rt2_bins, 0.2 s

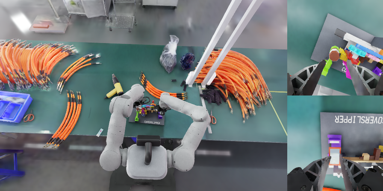R 446 -137 91, 2 0 -100, 5 100 0, 23. L 461 80 157, -4 1 -100, 36 -93 -2, 49. Camera -104 26 1395, 48 0 -88, 3 -100 1

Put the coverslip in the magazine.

0 127 127 116 128 129 128 255 128 128 128 128 128 128 104
